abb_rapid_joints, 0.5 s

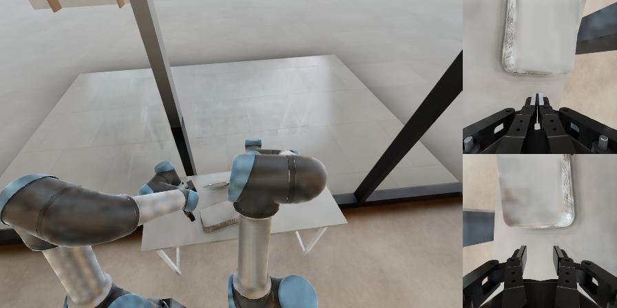R joints -190 -64 106 -103 -91 254, 459 -197 72, -49 6 -87, 87 13 -48, 35. L joints -205 -72 124 -125 -115 48, 383 107 72, -41 -28 -87, -83 -29 48, 1. Camera -82 -67 1021, 66 -4 -75, -10 -99 -3
T_ROB_R: MoveAbsJ [-189.6,-63.7,106.2,-102.9,-91.3,254.4], vmax, fine, tool0;
T_ROB_R: g_MoveTo 35.2;
T_ROB_L: MoveAbsJ [-204.6,-71.7,123.6,-125.4,-115.0,48.0], vmax, fine, tool0;
T_ROB_L: g_MoveTo 1.4;

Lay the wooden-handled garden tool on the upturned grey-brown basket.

T_ROB_R: MoveAbsJ [-190.0,-71.8,114.5,-115.5,-91.4,250.7], vmax, fine, tool0;
T_ROB_R: g_MoveTo 85.0;
T_ROB_L: MoveAbsJ [-209.7,-79.6,128.5,-131.0,-105.2,43.5], vmax, fine, tool0;
T_ROB_L: g_MoveTo 0.2;
